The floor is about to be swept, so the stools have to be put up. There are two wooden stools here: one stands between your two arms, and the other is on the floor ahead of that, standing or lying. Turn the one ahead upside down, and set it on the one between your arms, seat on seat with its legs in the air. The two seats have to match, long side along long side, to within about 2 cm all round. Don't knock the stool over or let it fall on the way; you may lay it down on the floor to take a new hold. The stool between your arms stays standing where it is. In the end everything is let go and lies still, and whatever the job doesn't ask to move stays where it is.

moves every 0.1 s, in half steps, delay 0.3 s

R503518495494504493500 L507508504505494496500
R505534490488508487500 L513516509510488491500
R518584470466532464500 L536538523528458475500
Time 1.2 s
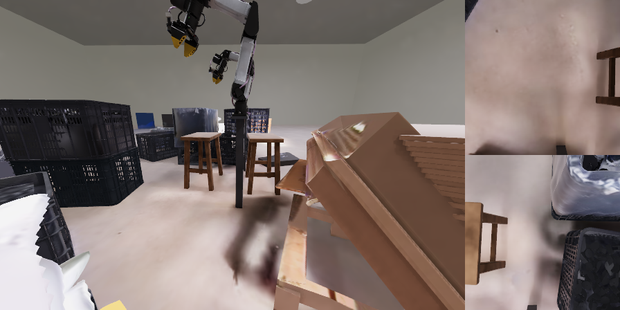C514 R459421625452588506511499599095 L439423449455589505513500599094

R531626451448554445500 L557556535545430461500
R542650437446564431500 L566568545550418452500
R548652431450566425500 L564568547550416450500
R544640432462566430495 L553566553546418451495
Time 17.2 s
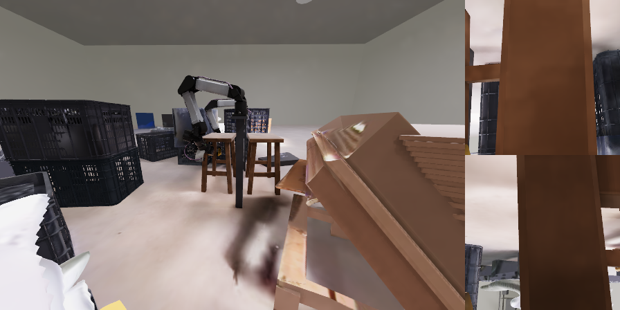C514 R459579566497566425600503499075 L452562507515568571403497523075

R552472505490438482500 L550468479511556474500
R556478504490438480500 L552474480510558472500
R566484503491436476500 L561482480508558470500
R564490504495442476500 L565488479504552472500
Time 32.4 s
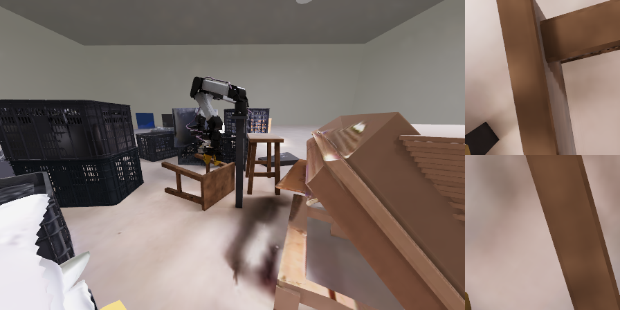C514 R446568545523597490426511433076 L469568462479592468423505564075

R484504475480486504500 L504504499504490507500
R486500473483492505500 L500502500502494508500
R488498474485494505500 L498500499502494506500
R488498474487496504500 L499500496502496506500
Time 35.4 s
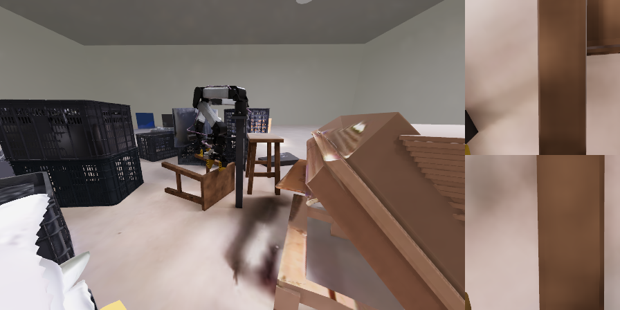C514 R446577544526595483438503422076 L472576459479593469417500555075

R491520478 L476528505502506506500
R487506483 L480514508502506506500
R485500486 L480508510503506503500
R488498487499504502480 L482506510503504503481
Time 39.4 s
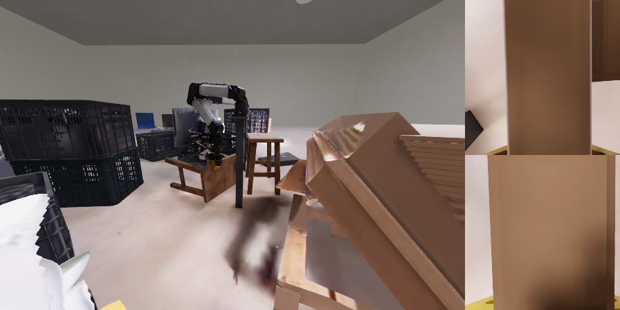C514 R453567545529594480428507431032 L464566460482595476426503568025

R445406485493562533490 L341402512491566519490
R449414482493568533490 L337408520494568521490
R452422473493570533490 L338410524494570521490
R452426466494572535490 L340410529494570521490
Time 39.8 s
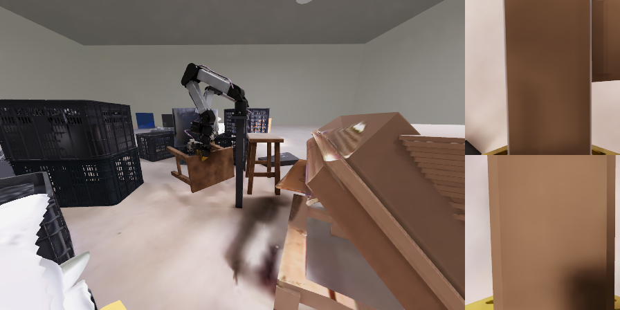C514 R457554547520595475412506453032 L445555462474595483447501585025

R448432459496576535490 L338410536495572525490
R443436455496576537490 L334406544498572528490
R440440447497578539490 L333406550498572530490
R441444443498580540490 L331402557499574532490
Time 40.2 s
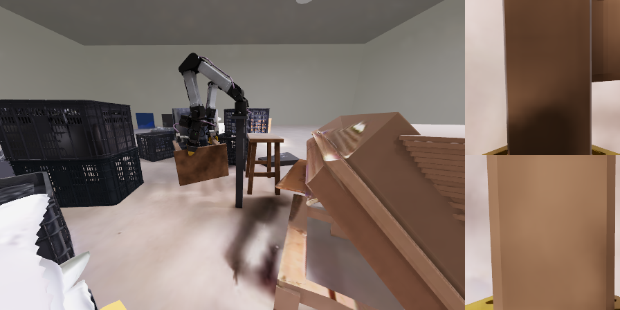C514 R464548546514595472403508478032 L431550466472596491471500596025

R442450438498584540490 L337402568502576533490
R441456436498584540490 L342406573503576532490
R444464431497586539490 L355416579505576532490
R452470431498586536490 L368428588508578527490
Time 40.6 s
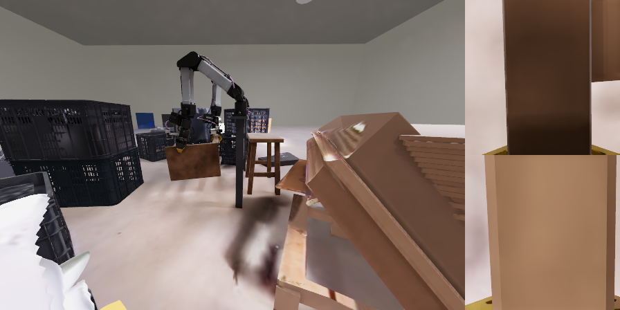C514 R470545539505596472401507507032 L415546473470595500500500600025

R458480431499586532490 L385444595509578524490
R460490430498586530490 L398454598509578522490
R457502425498586530490 L410460598507578523490
R456508421498586530490 L419464599506578521490
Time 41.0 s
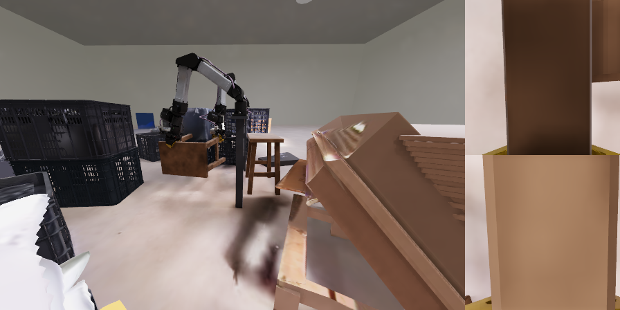C514 R473545527491597477409501541032 L399543484469594513535498594025

R451512421498584530490 L429468603506580521490
R448516424500584529490 L436470605508580520490
R440526426501582531490 L444482607510578520490
R436532425503580530490 L453492608510578520490
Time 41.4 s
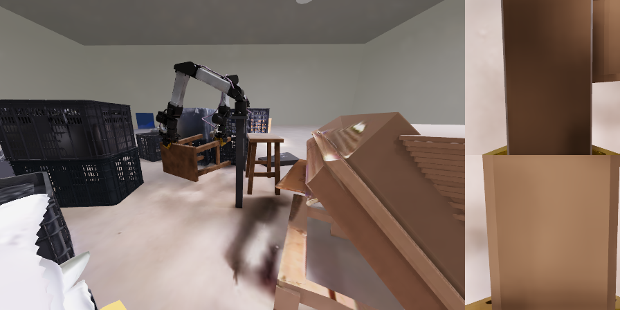C514 R477550515485597483423500564032 L394548493474594522558497581025

R432538433500572529490 L459500600510570518490
R431536437498564528490 L464504590510562518490
R430530448498550528490 L466502575511550516490
R428526455496542528490 L465498565511542516490
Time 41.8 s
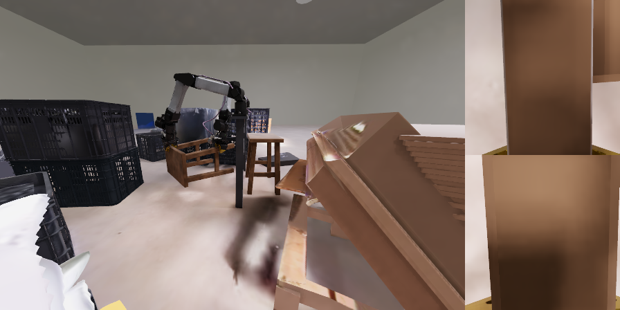C514 R476562500479597492449496586032 L390559506481593531582497557025

R425522466496532528490 L462498553511534516490
R424522471495524531490 L460498548511528516490
R427518478495518531490 L458494540513522515490
R427514480495516531490 L458490535513518515490
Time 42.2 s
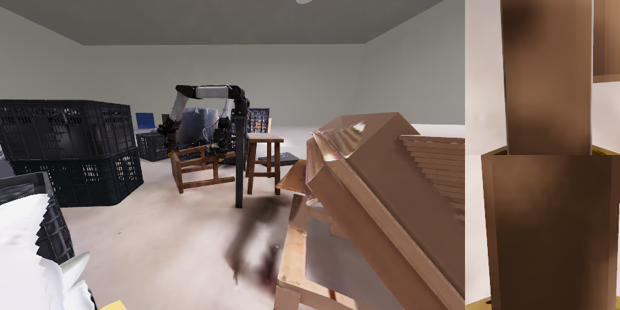C514 R475572494479598495461496592032 L391569512486593533589498546025

R434500480492514530490 L462482532512516513490
R437490477492514528490 L465478529510516512490
R441484476491514526490 L468474526509516510490
R441484472489514526490 L469476522509516510490
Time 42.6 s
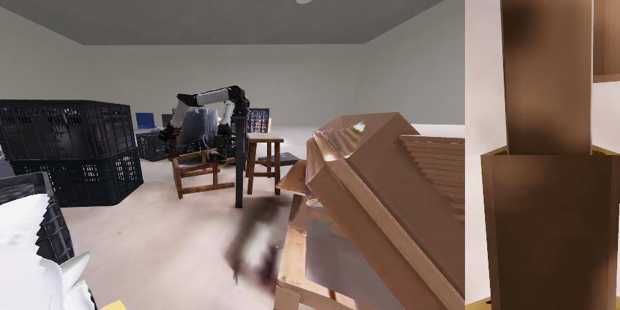C514 R475582494478598496463496593032 L391578513486593533590498544025

R447484470489512524490 L474480518509514510490
R451484469486512523490 L477484515507514508490
R457486469486510523490 L481490512506512507490
R461492468485510521490 L485502507506510505490
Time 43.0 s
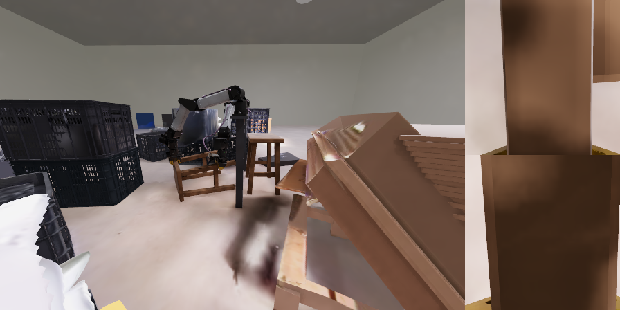C514 R476585494479598496463496593032 L392582513487594533590497544025

R467498468487508521490 L489510499506508505490
R472504471487506519490 L493518492507506502490
R474508475487502521490 L493522485507502502490
R474510476487500521490 L492526481507500502490
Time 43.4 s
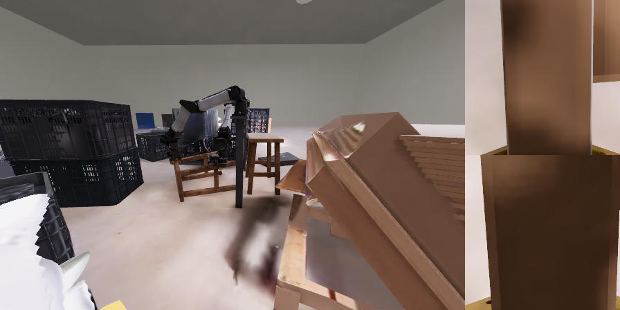C514 R477585492481598495467498594032 L394583515490594532592496540025

R471510480489498520490 L492522480509500503490
R469510480489500520490 L491520478509498503490
R467510481489498520490 L491520478509498503490
R469510480489498520490 L491520478509498503490
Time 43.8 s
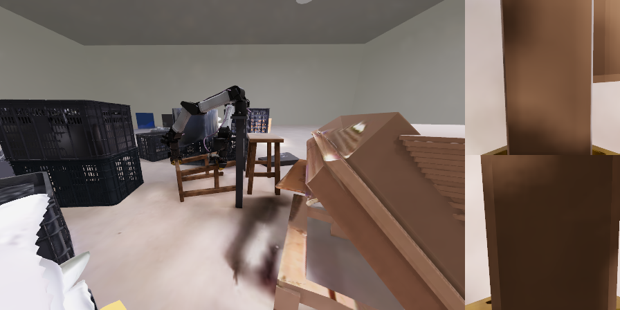C514 R477585492481598495468499595032 L394584516491595531592496539025

R469510480487498521490 L491520478509498503490
R469510480487498521490 L491520478509498503490
R469510480487498521490 L491520478509498503490
R469508480487498521490 L491520478509498503490
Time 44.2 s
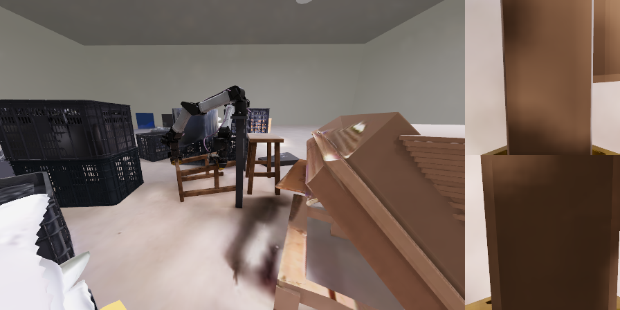C514 R477585492481598495468498595032 L394584516491595531592497539026

R469510480487498521490 L491520476509498503490
R469508480487498521490 L491520476509498503490
R468508478488498522490 L491520476509498503490
R468508478487498521490 L491520476509498503490
R468508478487498521490 L491520476509498503490
R476506484492498515516 L493514483507498502523
R489502491496498507516 L495508491504500501523
R488502489494500508540 L495508491504500501540
R480492468487500512530 L499508496504500501530
R475490457481500514517 L501508504505502503519
R468488443475500516500 L499508504505502503505
R464486436472500517500 L499510504505502503500
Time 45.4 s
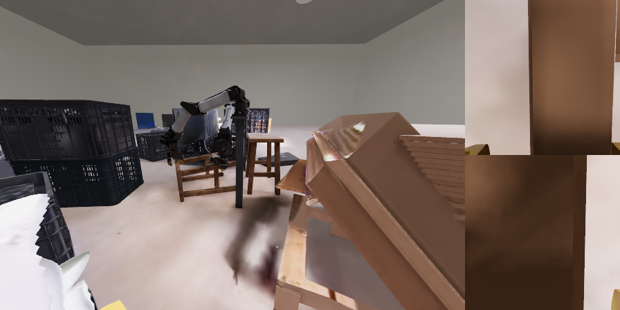C514 R480587499485599504467491594074 L394584514491595530591496540073

R462484430470500517500 L499508504505502503500
R464484429470500517500 L499508504505502503500
R468480435472500517500 L501504502505502503500
R473476439475500514500 L502498499
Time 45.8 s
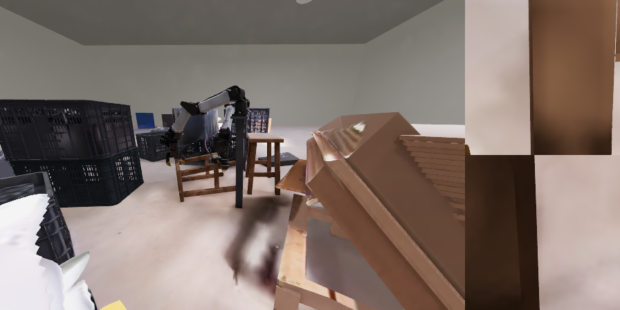C514 R479587499484599505467490594075 L394584514491595530591496540075

R479460444476500511500 L499482496505502503500
R481438437474502512500 L489456497506502507500
R484416432474502510500 L472422498507500510500
R488400433476502509500 L447388505511498516500
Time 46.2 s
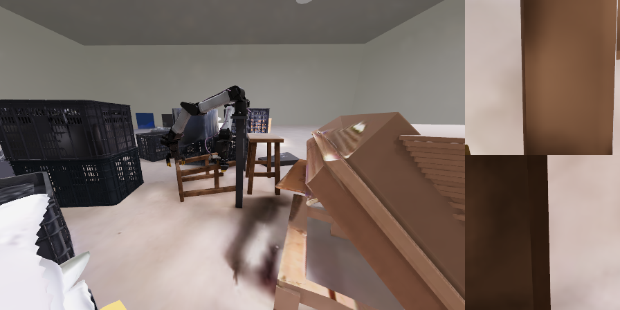C514 R479589500482598504468491594075 L397588513492595530592495540075

R485382442476508505500 L439362504513480515500
R479362450475514501500 L449358497513464509500
R463362480476526497500 L484372480513436496500
R452370506478534490500 L507390469512414486500
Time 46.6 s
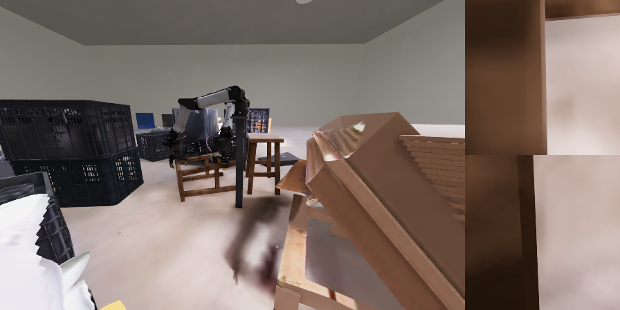C514 R482580502483598504467491594076 L401580508494595529590492543075

R434390537477538486500 L530408462513402481500
R427406549475538487500 L538418459511396482500
R422422553470530490500 L541426456507392489500
R415430544463522496500 L541428454503390497500
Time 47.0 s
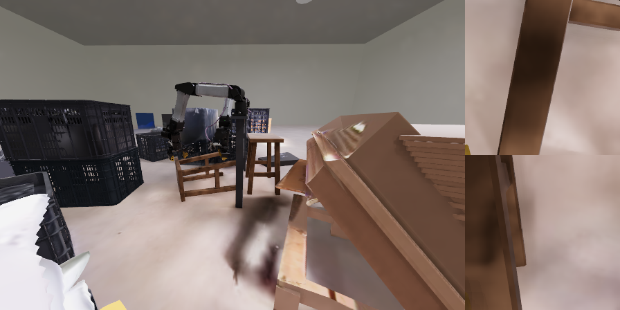C514 R477563512490599507480491598076 L409567502494595529566482573075

R394440538454506508500 L551440453497386509500
R371448535449492519500 L558450457489384518500
R340462529449472540500 L573468465481390529500
R315474524453456558500 L582480475476396539500
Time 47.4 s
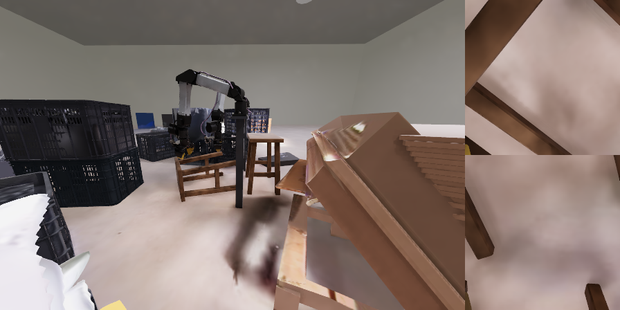C514 R468556532499600504494495600076 L425561492489597520520482596075

R313500517464442574500 L585498485477410549500
R314518514475434583500 L584512487481420554500
R356552508485438574500 L577538492488442550500
R404578514493446561500 L579554485493458540500
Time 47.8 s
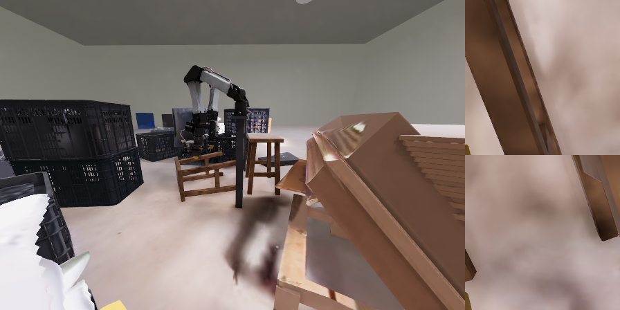C514 R452557546489599493484505599076 L445561489479598500485496599075

R447566503494464542500 L557544481494476527500
R459540489490480530500 L532526482493488517500
R448498472485490527500 L503504491496492514500
R436478461483494526500 L489494493498492513500
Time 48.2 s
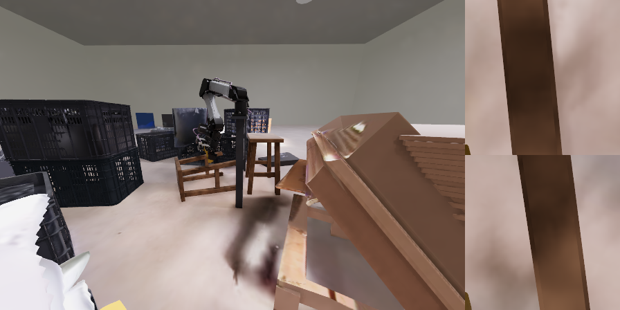C514 R444574557474596489459500591076 L463572488465593489471501596075

R438472460483496526500 L487490491497494511500
R445474464484498524500 L495490483494494508500
R451476469485498521500 L496492480492496507500
R453478470485498519500 L498492480492496507500
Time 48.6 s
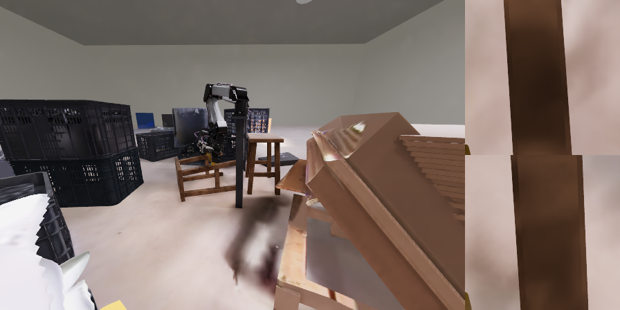C514 R443576556472595487456499590076 L462573490462592491469497595075

R456478471487498519500 L499492482493496506500
R461480476488500516500 L502494485495498504500
R471484481491500511500 L502496491
R479488487492500509500
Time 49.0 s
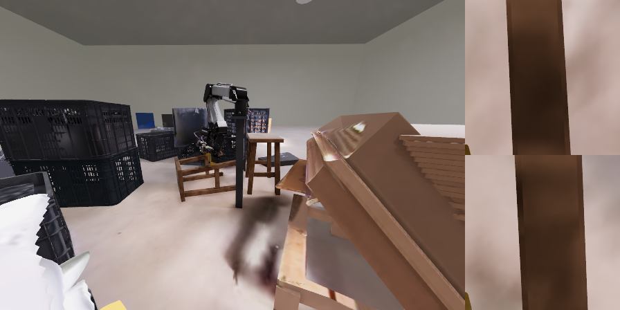C514 R440574554468593485455499590076 L462572489460591488468498595075

R487492491495500506500
R494494493
R499498496
hold
